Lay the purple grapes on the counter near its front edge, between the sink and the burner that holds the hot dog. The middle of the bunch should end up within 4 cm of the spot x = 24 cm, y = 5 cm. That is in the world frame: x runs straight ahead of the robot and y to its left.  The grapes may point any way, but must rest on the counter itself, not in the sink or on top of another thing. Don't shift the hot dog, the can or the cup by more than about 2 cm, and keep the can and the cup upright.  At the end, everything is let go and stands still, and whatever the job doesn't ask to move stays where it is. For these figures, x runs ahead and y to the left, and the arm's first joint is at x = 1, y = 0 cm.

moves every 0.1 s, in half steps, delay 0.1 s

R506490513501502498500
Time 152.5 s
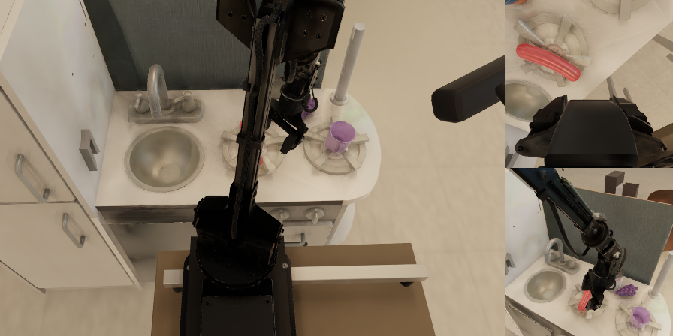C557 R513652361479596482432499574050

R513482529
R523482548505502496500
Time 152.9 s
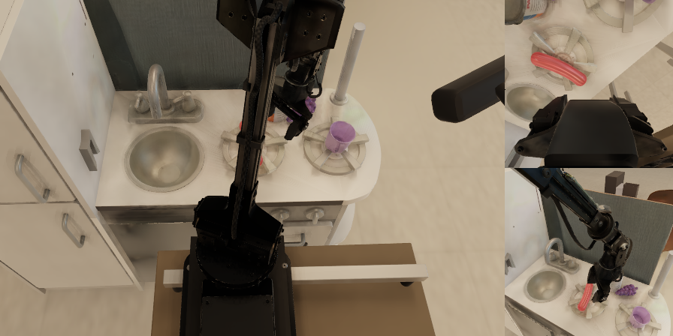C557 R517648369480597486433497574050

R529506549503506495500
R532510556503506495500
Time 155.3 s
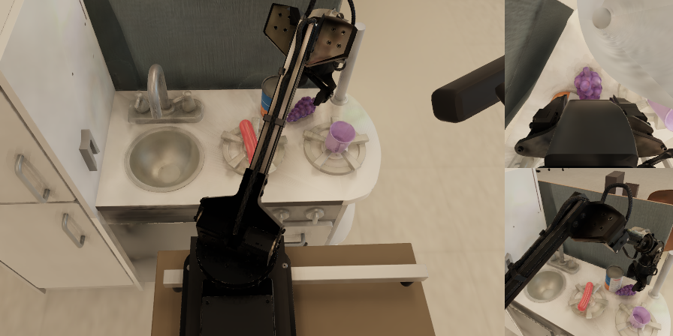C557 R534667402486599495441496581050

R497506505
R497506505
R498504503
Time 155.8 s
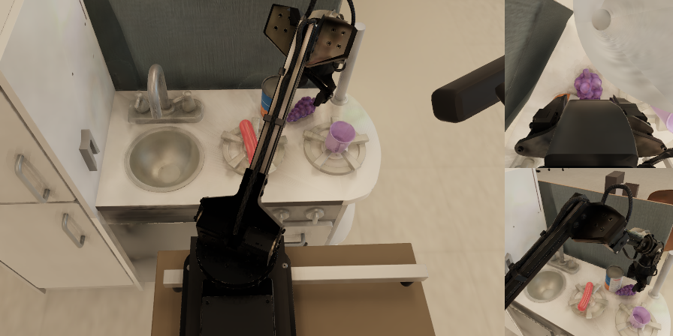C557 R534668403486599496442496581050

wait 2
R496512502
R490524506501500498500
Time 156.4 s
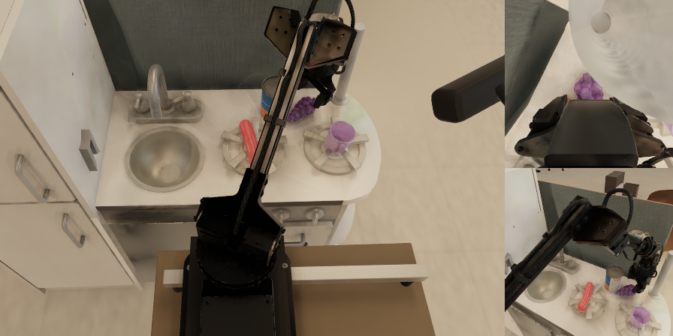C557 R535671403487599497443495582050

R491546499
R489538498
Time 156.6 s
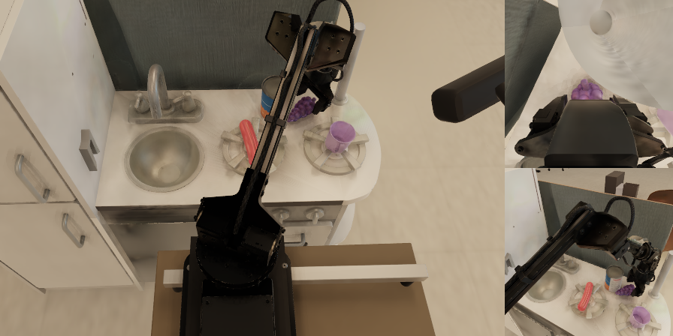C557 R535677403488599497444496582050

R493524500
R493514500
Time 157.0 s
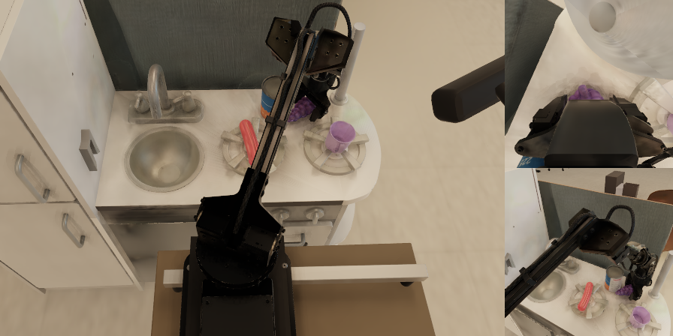C557 R534681403488599497443496582039

R495500501500498500462
R495500501500498500462
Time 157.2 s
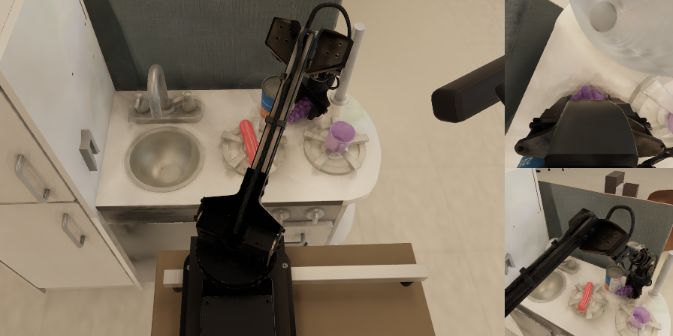C557 R534681403488599497443496582039

R494500503500498500462
R494486503
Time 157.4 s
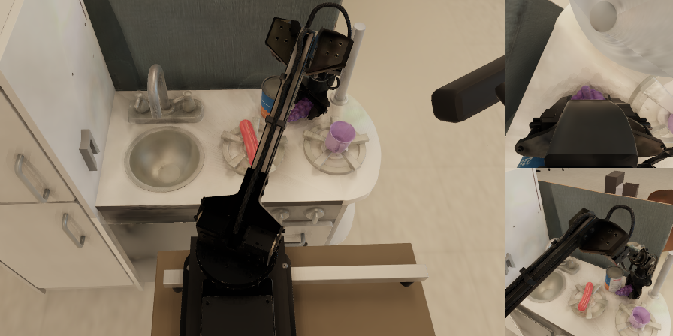C557 R534681403488599497443496582039

R495474501
R497452501
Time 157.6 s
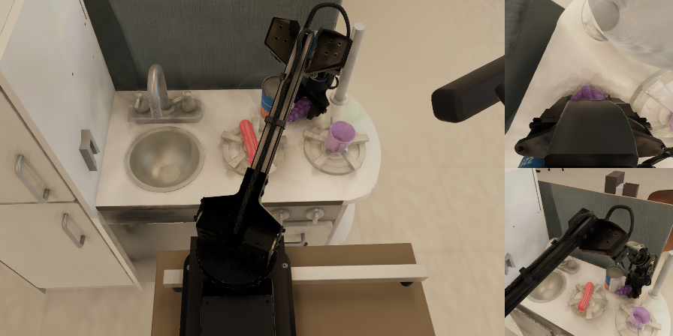C557 R534680403488599497443496582039

R500434500
R492414493
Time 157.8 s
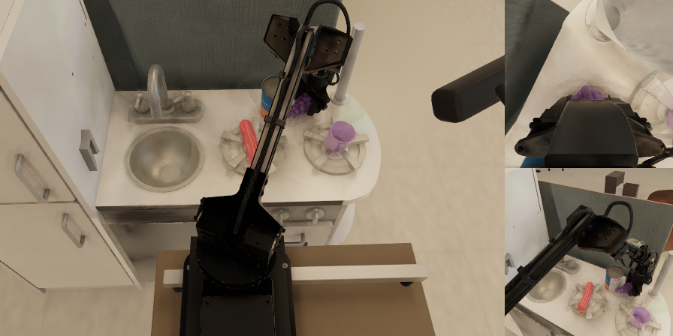C557 R534676404489599498443495582039

R485404487
R477410480500498500490
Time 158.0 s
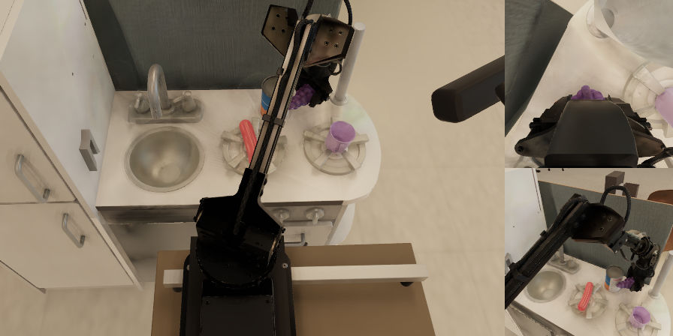C557 R533669403489599498443495582039

R470422476501494498490
R469442470501494498490
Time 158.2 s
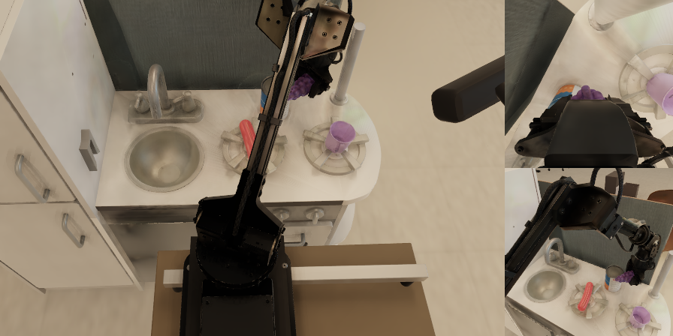C557 R531661401489599498442495581039

R469454473501494498490
R481472484
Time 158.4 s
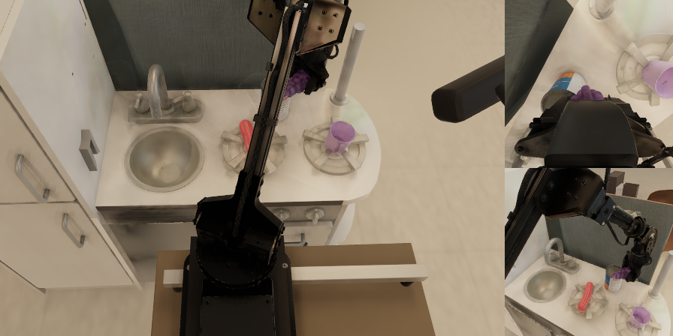C557 R528656398490599497440496580039

R492486493
R498496496
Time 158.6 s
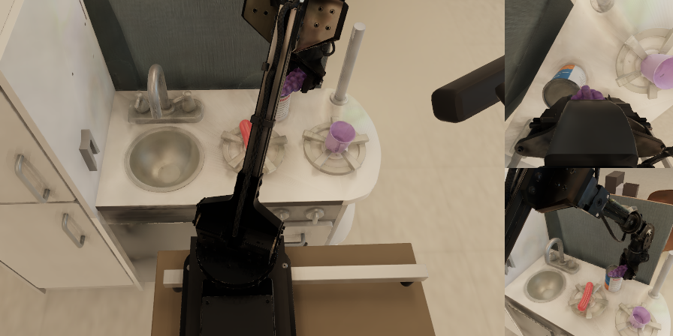C557 R526654397490599497439496579039

R498496496
R498496496
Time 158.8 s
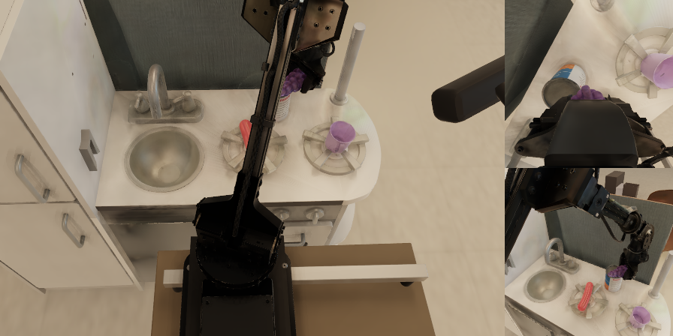C557 R526654397490599497439496579039

R500496496
R499496497
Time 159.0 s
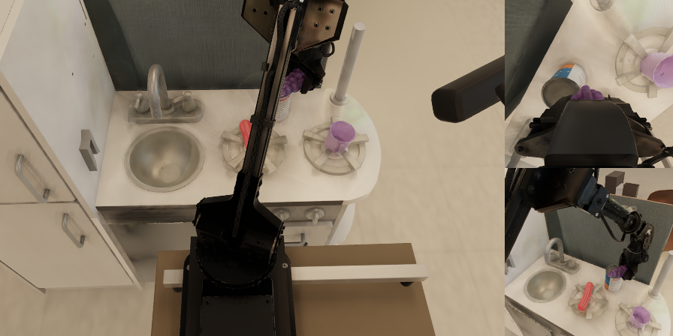C557 R526654397490599497439496579039

hold
hold
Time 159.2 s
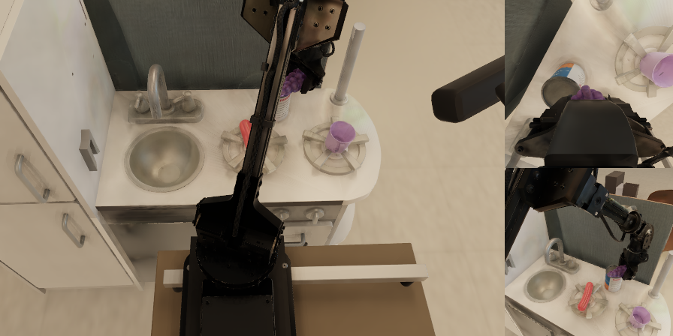C557 R526654397490599497439496579039

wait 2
R485488487500496500490
R471476474501494498490
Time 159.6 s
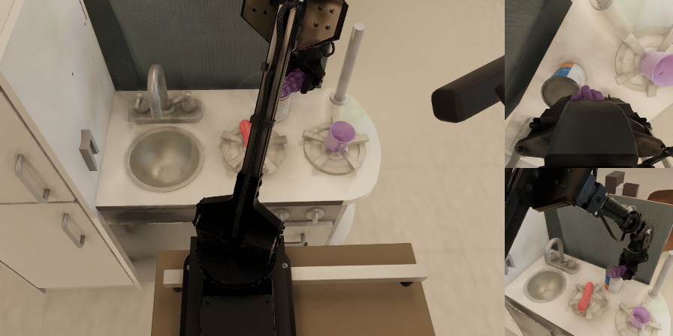C557 R526653395490599497439496579039

R457470463502490497490
R446474457502490497490
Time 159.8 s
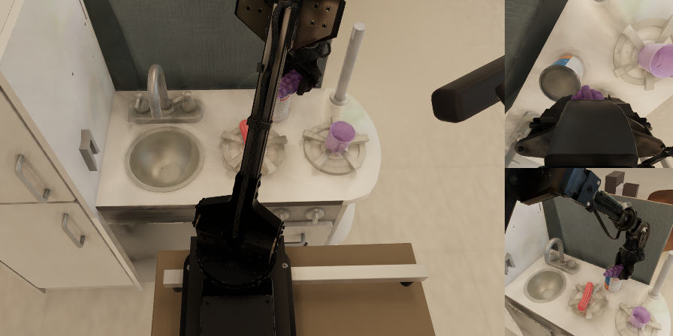C557 R522650392491600497437496577039

R446478457501492498490
R446484457501490498490
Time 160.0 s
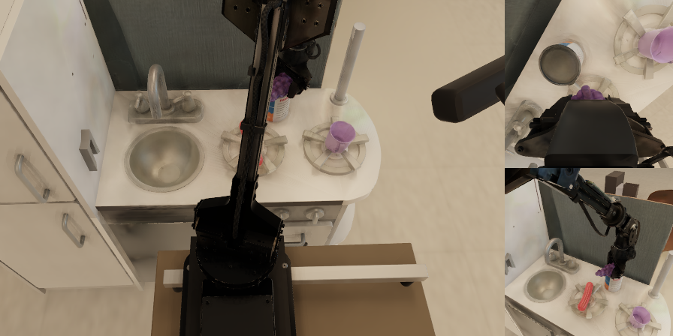C557 R518649388492600497435497576039

R445490454502490497490
R443494451502490497490
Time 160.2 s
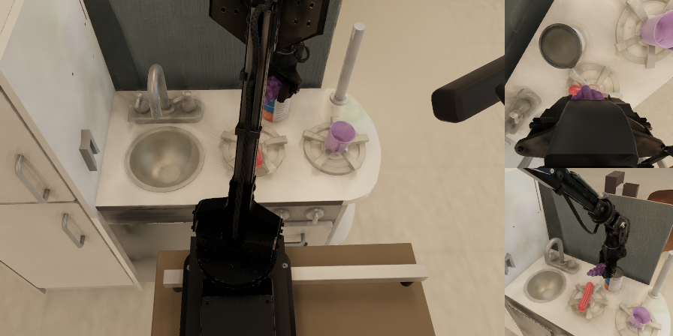C557 R513648384493600497433497574039

R461496468501492498490
R461504471501492498490
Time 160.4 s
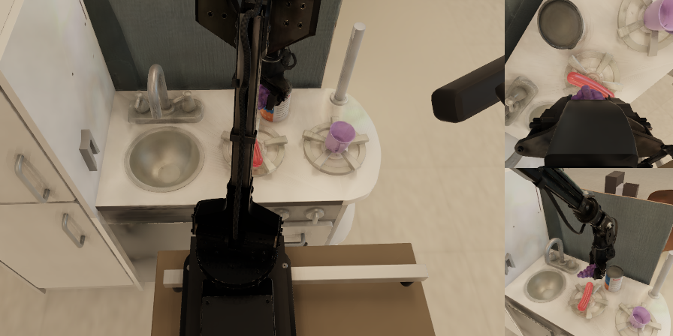C557 R507647380494600498431497572039

R456512461501492498490
R444514449499490497490
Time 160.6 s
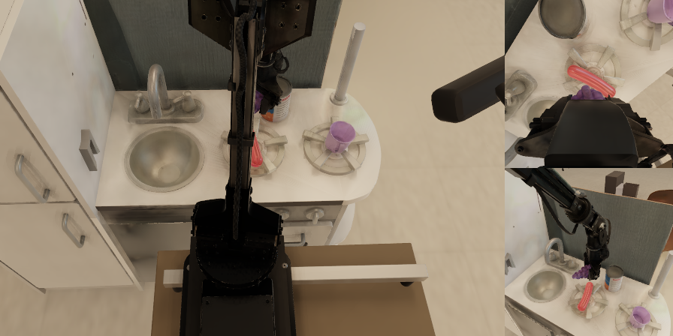C557 R504648377495600498429498571039

R461508468501492498490
R463518472501492498490
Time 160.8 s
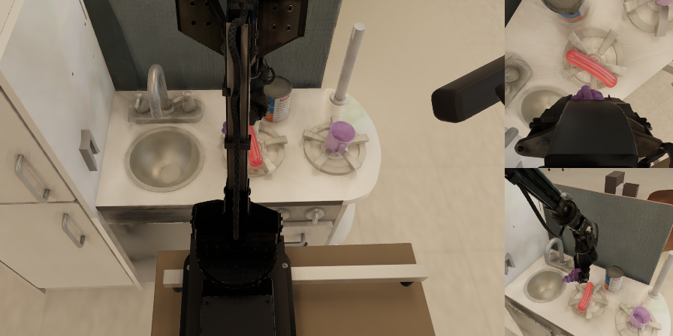C557 R498650372496600498426499568039

R458530464501492498490
R450538455499488497490
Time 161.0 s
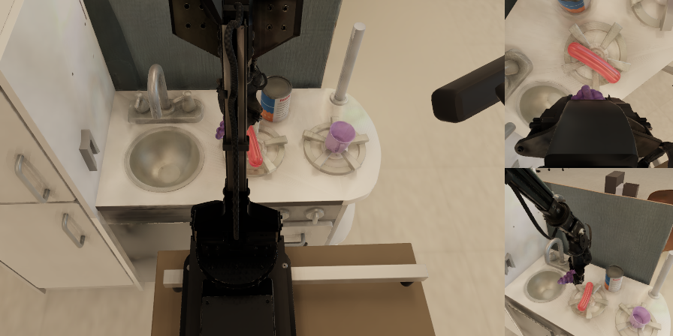C557 R496651370497600499426498567039

R467526469498492499490
R475538476497492498490
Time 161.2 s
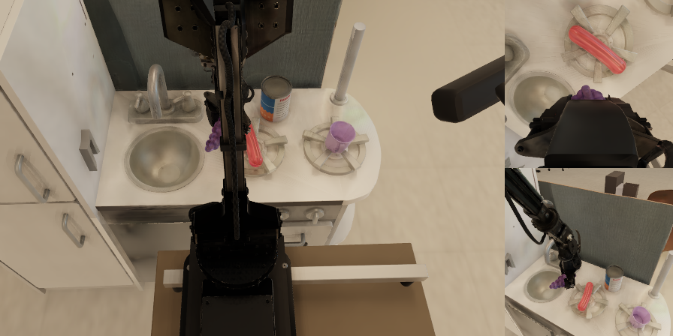C557 R491654366497600500423498564039

R476556477499492497490
R471572467496490495490
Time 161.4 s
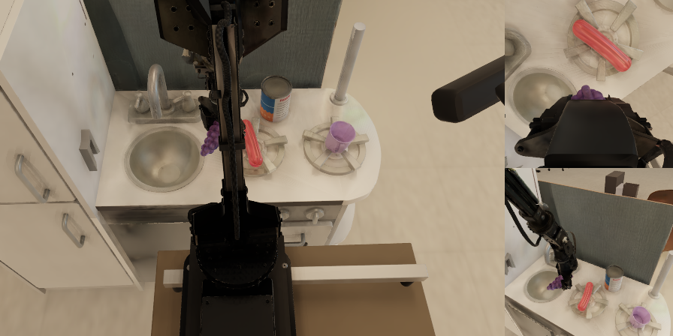C557 R489657366498600503422497563039

R483548474495494497490
R491546483494496499490
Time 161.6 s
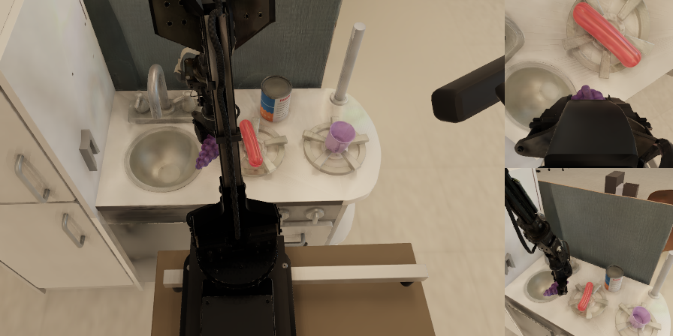C557 R486664362500600501420499560039

R494550490
R495554488
